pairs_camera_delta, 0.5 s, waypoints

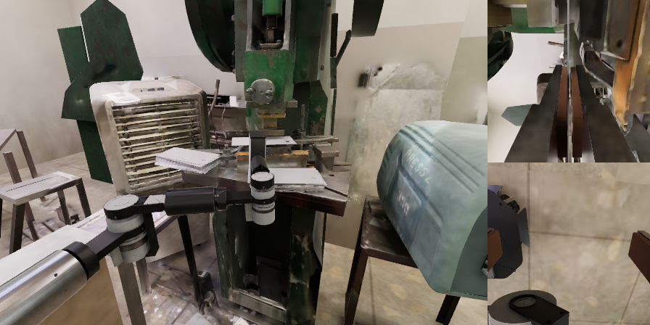R 544 188 70, 1 94 34, 94 10 -31, 74. L 36 -61 812, -2 -35 94, 1 94 35, 2. Base. Head 19 20. Camera 358, 0 -94 -35

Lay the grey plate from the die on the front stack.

R: position x=+0 y=+0 z=+0 rotation rx=-0.1 ry=+0.0 rz=+0.1 | L: position x=+53 y=+57 z=-96 rotation rx=+0.0 ry=+0.0 rz=+0.1 grip=-2 | base forward=+0 left=+0 turn_left=+0.0 | head pan=-0.2 tilt=-0.1
